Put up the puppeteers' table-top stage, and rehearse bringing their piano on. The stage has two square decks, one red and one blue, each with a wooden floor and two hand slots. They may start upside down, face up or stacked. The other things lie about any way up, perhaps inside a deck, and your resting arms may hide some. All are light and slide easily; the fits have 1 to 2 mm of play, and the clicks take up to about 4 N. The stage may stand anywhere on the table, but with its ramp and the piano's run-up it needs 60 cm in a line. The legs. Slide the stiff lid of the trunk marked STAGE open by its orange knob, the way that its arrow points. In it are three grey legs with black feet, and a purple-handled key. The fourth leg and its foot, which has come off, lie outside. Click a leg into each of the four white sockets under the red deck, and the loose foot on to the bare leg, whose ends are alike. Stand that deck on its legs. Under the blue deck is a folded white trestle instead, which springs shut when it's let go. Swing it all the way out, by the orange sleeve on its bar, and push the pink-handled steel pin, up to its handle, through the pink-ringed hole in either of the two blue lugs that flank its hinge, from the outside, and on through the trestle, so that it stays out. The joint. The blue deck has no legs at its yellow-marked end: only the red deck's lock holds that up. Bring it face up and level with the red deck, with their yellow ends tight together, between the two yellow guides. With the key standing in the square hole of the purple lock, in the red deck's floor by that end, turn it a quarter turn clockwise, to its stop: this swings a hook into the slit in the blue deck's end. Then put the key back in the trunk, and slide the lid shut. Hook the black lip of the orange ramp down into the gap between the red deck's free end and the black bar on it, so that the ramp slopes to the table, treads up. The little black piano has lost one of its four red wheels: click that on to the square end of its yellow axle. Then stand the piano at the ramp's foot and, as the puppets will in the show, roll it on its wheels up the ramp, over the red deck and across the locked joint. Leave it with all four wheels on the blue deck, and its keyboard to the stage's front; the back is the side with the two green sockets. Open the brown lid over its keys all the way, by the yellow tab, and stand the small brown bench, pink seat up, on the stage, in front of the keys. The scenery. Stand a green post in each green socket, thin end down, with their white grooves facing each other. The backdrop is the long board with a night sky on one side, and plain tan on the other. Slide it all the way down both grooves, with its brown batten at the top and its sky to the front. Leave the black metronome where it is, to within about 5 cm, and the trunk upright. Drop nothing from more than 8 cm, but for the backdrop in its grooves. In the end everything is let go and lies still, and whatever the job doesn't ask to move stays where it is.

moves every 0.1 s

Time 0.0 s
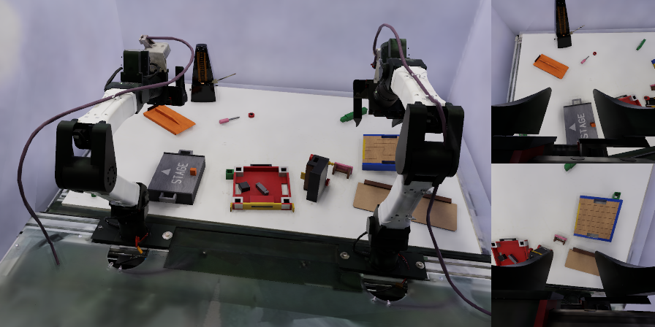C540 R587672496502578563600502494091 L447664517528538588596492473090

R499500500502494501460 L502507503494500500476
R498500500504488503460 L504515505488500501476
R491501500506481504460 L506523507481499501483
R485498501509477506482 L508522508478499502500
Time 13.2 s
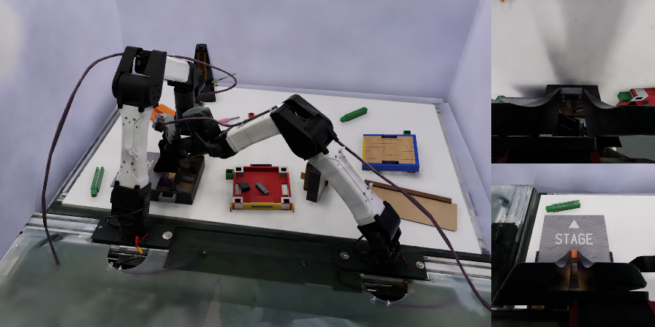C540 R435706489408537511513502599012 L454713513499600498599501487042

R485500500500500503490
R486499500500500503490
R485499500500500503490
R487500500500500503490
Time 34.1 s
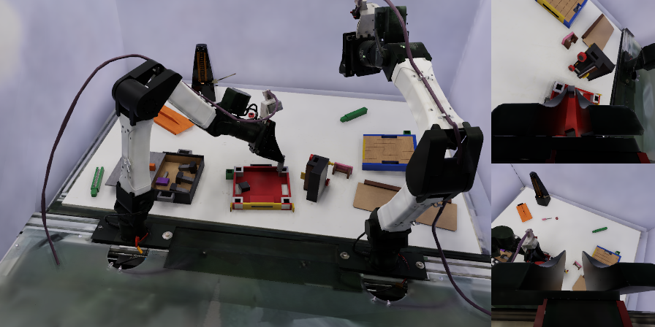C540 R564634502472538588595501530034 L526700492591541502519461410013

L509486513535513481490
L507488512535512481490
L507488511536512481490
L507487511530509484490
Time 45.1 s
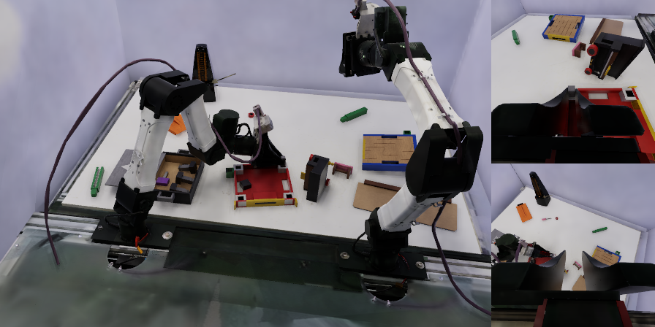C540 R564634502472538588595501530034 L527707500598518508508504400013

L498508499498499503490
L498508499498499503490
L499511499497500503490
L499514499497500504490
L500515499497500504490
L500515499497500504490
L500515499497500504490
L499515499497500504490
L499515499497500504490
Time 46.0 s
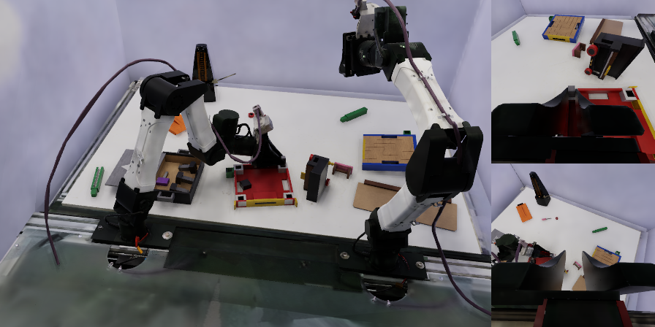C540 R564634502472538588595501530034 L527707500598517508508504400013

L499515499496500504490
L499515499496500504490
L499515499496500505490
L499515499496500505490
L499515499496500505490
L499515499496500505490
L499515499496500505490
L499515499496500505490
L499515499496500505490
L499508499498500502528
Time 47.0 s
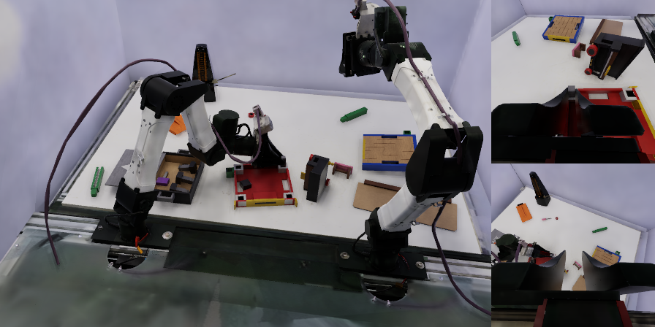C540 R564634502472538588595501530034 L527707500598517508508504400013

L500500500500500500528
L500499500500500500525
L503486501503501496500
L503485501503501496500
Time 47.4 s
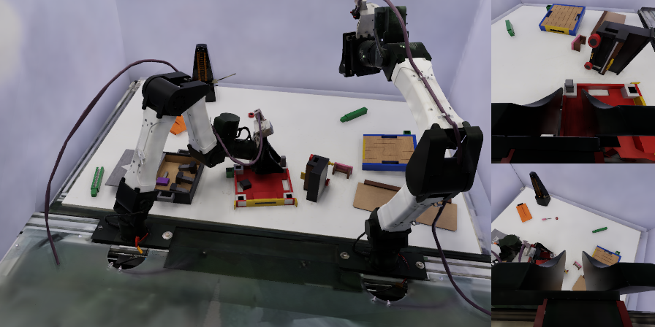C540 R564634502472538588595501530034 L526712499597521508508501400039

L503485501504501496500
L494483501504501496500
L485482502503501496500
L473476500503501496500
L462471501502501496500
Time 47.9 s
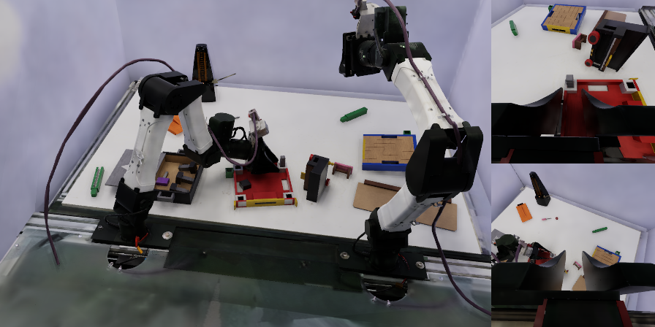C540 R564634502472538588595501530034 L523711499597521510509502400040

L467471500502502497500
L469464497501502496500
L472456494501502495500
L478452492498497493500
